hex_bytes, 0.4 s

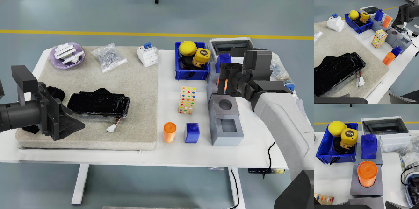R 258 546 442, 5 62 78, 100 -1 -6, 67. L -225 469 271, 71 48 52, 68 -24 -69, 74. Camera 687, 0 82 57, 100 0 0

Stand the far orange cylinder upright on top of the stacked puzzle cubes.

7F38068A08097EE7FA19C800800800800800800000
